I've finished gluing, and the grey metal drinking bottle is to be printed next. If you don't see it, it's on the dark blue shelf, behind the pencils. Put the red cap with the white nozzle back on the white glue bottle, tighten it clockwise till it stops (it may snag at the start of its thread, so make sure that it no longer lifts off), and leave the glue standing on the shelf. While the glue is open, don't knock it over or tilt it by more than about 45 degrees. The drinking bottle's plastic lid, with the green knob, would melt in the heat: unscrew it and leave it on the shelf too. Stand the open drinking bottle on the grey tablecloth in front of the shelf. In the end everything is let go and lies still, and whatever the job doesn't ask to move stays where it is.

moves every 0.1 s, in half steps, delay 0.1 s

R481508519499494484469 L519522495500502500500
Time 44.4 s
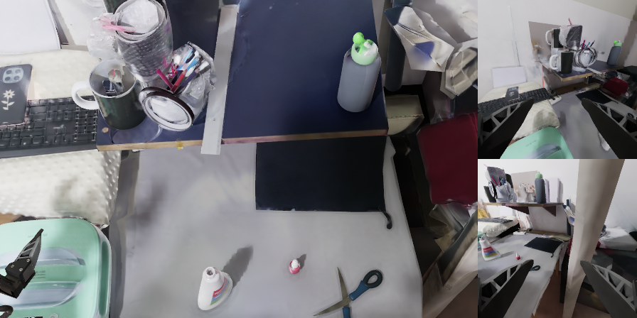C561 R600755309467527590594503534083e565765206 L402723345540527587591499458083e396754228

R461516538499490467469 L538542490502504498500
R431522564498480449481 L565572484502506498500
R414528579498474437500e544480493 L580588481504508499500e560516433
R399530585497464431500e571472501 L591596478505510497500e565508428
R395540582494460428500 L591600476503510496500
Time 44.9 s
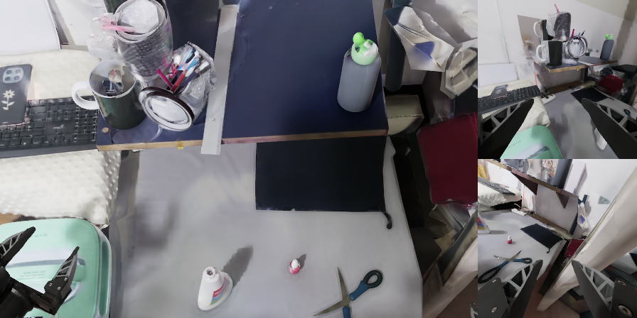C561 R588760324470542586582465546053e572763208 L415738342544523587589500454083e407759219

R393538582496454426500 L593598477503510496500
R390536579496450424500 L593596477503510496500
R393540572494444426500 L591596476503510496500
R394542568492438428500 L591598476503510496500
R407544562489436429500 L589598478503510496500
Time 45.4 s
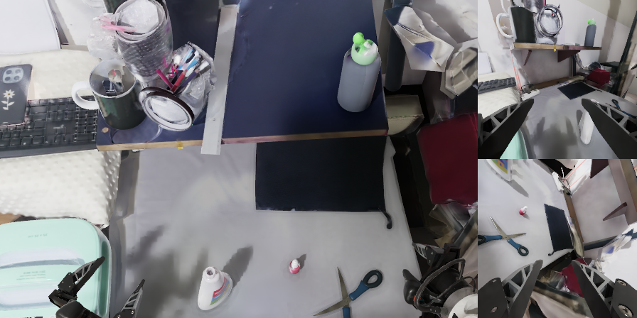C561 R562771344473566570518432571053e600751227 L438763336552519583585501447083e422759206

R414542555489434429500 L589600478503510494500
R421544552489426429500e479514675 L585596477503508494500
R410544554488414427500e444540679 L579592476501508496500
R406540551487408431500e429530673 L559570483500506498500
R414534543486410439500e426508652 L542552489500504498500
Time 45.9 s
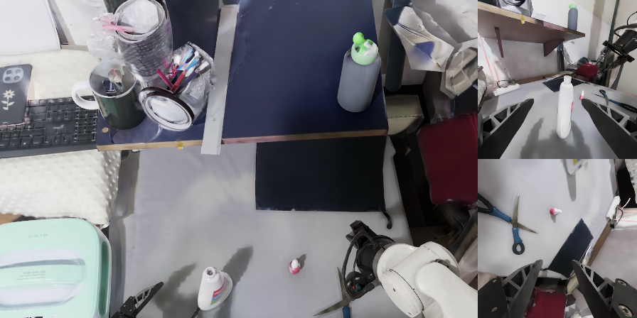C561 R542783354480586547439452563053e605744266 L459786331559515579580501440083e431759202

R428534529484418451500 L521524495
R436536518482418459500 L506508499
R440538508480416464500
R443538501477416468500e446452584
R450536494478420474500e449444575
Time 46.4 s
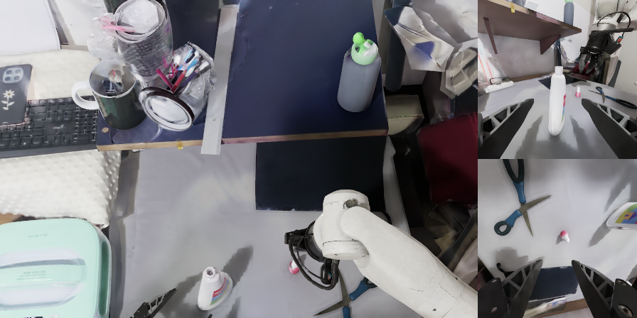C561 R523793358491598519400491497053e588742294 L463791330560514578579500439083e432760202

R459534493479422478500
R471528493482442485500
R490516498488462486500
R513504508498480488500e468380535
R520498511502492490500e484448512
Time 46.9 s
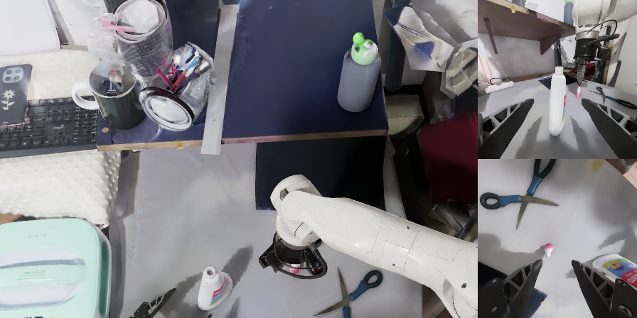C561 R512800355497600500415497447053e578717311 L463790330560514578579500439083e432760202

R511500506
hold
hold
hold
R504524503 L517504519
R508550503 L534508540
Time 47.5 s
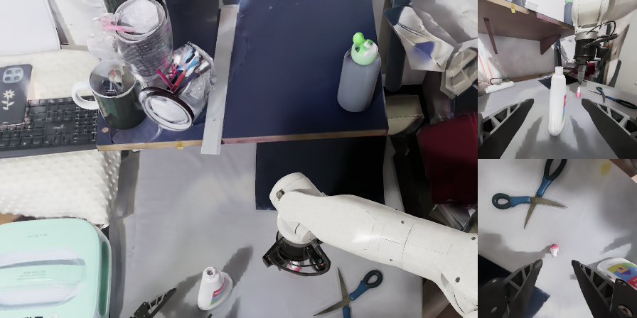C561 R514801356500600501416500446053e576712312 L464791330560514579579500439083e433761204

R507572497 L544508554
R503578496e483530503 L547510558
R499564496e479512507 L540510551
R504548499 L532508540
R502522500500502498460 L515506521498500500460
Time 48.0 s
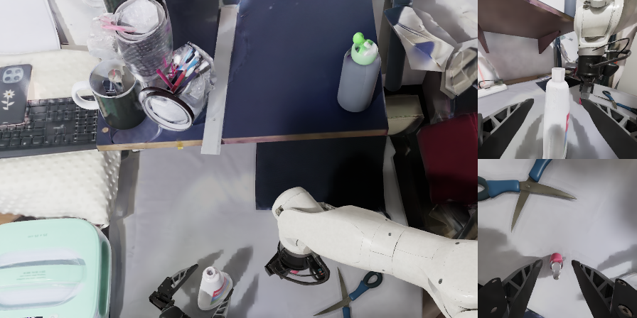C561 R515816357500600500416500446053e573719313 L474793343560514579579501439083e435769213

R501510496498502500460 L505502507500500500460
R500502498500500500461 L500502500500500500460
R500502500500500500478 L500500500500500500460
R500502498500500500478 L500500500500500500461
R500502498500500500478 L500500500500500500462
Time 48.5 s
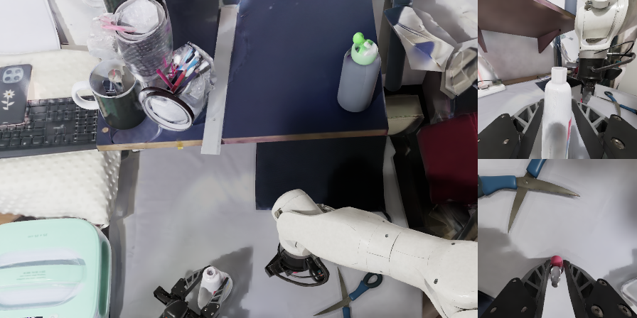C561 R515818357500600500416500446023e572720313 L475793345560514579579500439039e436770216

L500500500500500500462
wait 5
R500474500 L511486498
R500450500 L521472497
R499410506502490500490 L539474494
R495388503502482500490e500388502 L548488494
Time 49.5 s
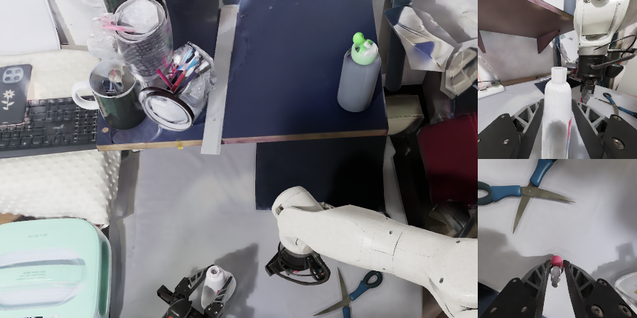C561 R515812355501600499416500445023e573714313 L478791345560515579579501439039e437770215

R489372504504476501490e474340500 L554496493
R495368505505472497490 L552496494
R490370500505468497490 L546500493
R483374493505466497490 L537508494
R461390477503458496490e432382454 L521514497
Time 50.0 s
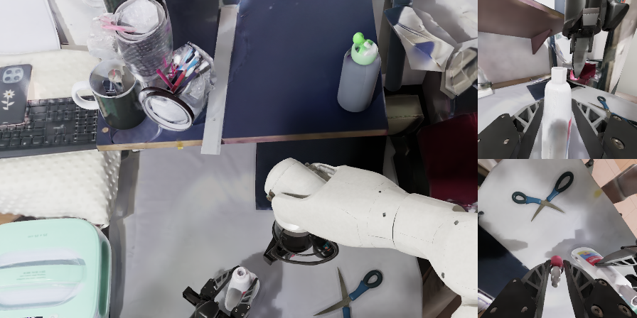C561 R510782353499600499432498427023e566682310 L490791343560514579579501439039e442770214

R442404468503452496490e438412457 L511516498
R426446455502452498490 L502508500
R415482452504456501490
R431508454500468500490e444484493
R451512468500480500490e443482489
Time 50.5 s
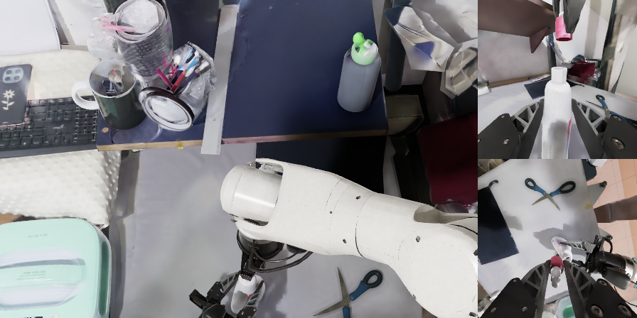C561 R494768344500600500466500406023e553666304 L492793343560514579579500439039e443771214

R484506489500492498490
R496500497
R501496504
hold
hold
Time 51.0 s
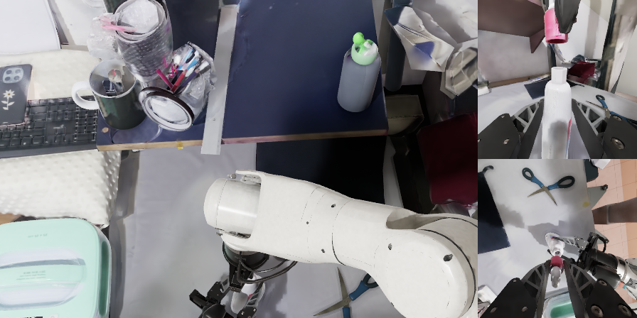C561 R490769341500600500472500404023e546664303 L492793343560514579579500439039e443771214

hold
R501512496504500499490
R501524494509500497490
R502530490509498497490e470484485
R501528492506500499490e462482482
R506520499
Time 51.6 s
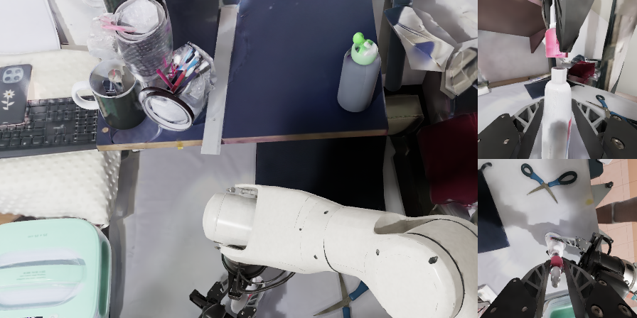C561 R489774340501600505472504404023e543663302 L492793343560514579579500439039e443771214

R504516501
R500514500
R500516498e473494492
R500510498e476492488
hold
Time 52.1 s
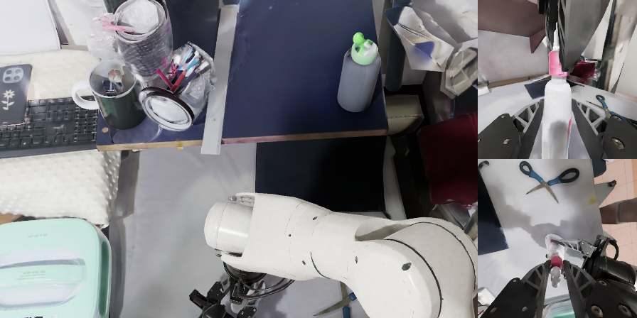C561 R490778340501600506471506404023e538662300 L492793343560514579579500439039e443771214

hold
hold
R500508500
R500518500
R500516500494500501506
R500508500488500502500
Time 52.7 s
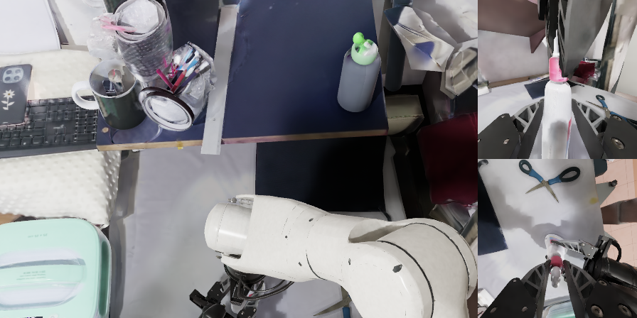C561 R490780340501600505472505404023e537663300 L492793343560514579579500439039e443771214

R500510500489502502500
R500516500e486506502
R500510500500522500500e483500495
R500508500500540498500
R502504498500556498500
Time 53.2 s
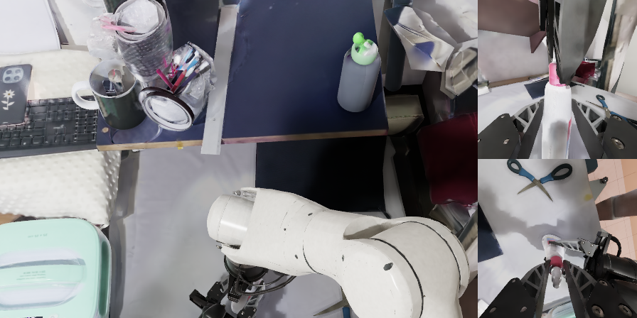C561 R490781340500600500460500408023e535664301 L492793343560514579579500439039e443771214

R502504498500568500500
R502502498500570500500
R502500498500570498500e485496491
R500500498500572498500e496500497
R498502498500572500500
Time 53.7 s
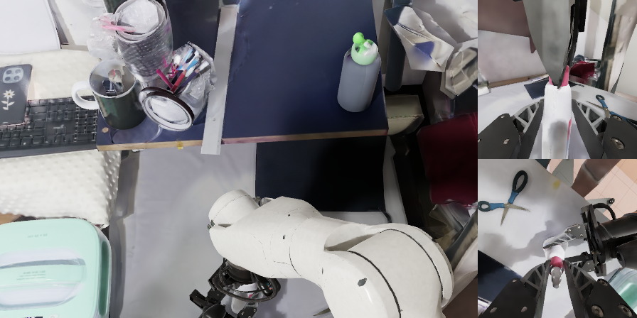C561 R490782340500600500413501451023e530662298 L493793343560514578579500439039e443771214

R498502498500572500500
R498500498500572500500e513506508
R498500498500570500500e533512522
R497500495498572502500
R496500497498572502500
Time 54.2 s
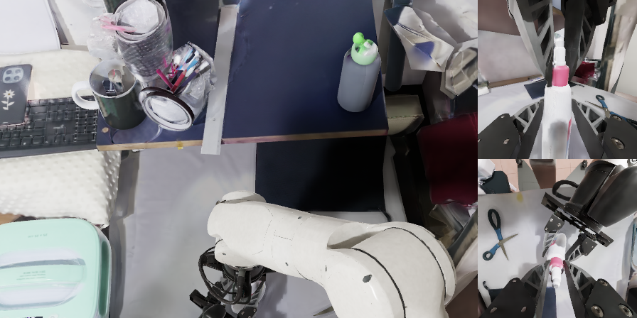C561 R490782340501600501401500517023e531663299 L493793343560514579579500439039e443771214

R496500497500572502500e525514518
R494500497500572500500e533518524
R493502495498572502500
R493502495498572502500
R490500496499572504500
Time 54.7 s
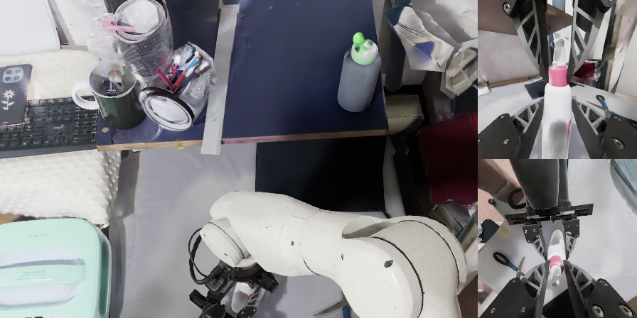C561 R491782340502600501435501576023e536666303 L492793343560514579579500439039e443771214

R490500496499570504500e529520519
R490500496500570502500e537526524
R488500496499572504500
R488500498499572504500
R488500498499570504500
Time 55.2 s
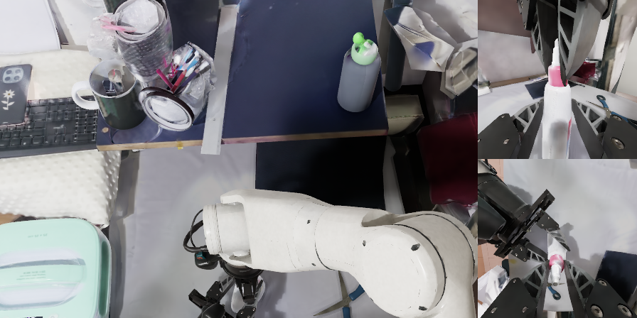C561 R491782340502600500491500600022e541670306 L492793343560514579580501439039e443771214

R486500500501570504500
R488498502501556504500e481488491
R491498505502542502500e464476482
R493492505502520500500
R493488505 L504500499
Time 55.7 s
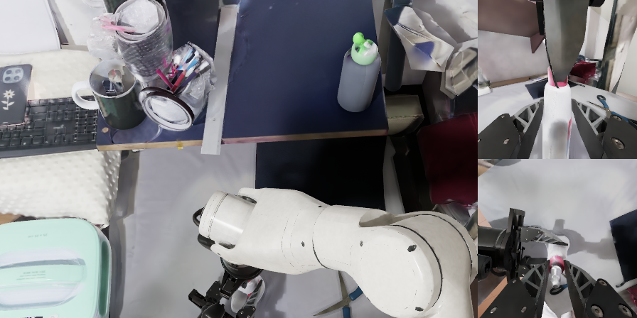C561 R491782339501600499547500588023e540669306 L492793343560514579580501440039e443771214

R493484505e479478482
R491480505e473474477
R491484507 L500504500
R489490504 L498510498
R489492504 L498512498
